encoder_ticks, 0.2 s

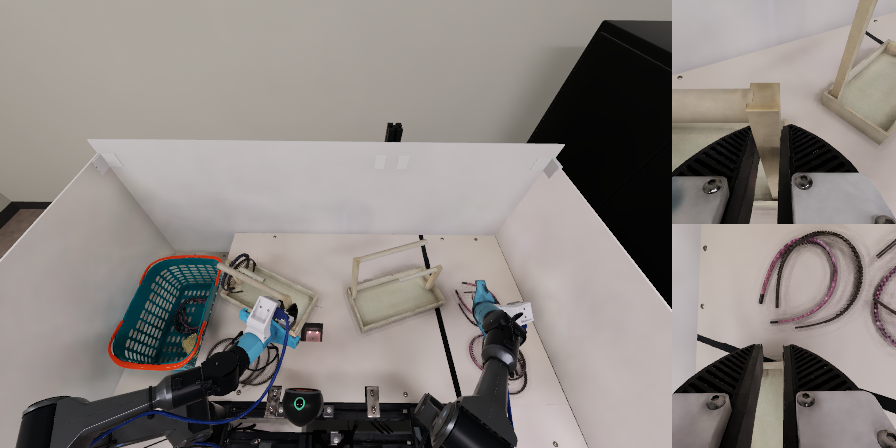R joints -39 68 -42 17 31 37, 275 -457 149, 57 -26 -78, -82 -14 -56, 14. L joints -66 57 -31 66 36 -83, 242 89 198, 77 -39 -50, -45 -89 -1, 15. Camera -61 -38 923, 64 0 -77, 1 -100 1
1601,2823,1570,2247,2403,2468,14,1295,2702,1691,2800,2458,1106,15

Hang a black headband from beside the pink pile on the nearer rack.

1579,2848,1566,2260,2405,2456,15,1295,2702,1691,2800,2458,1106,0
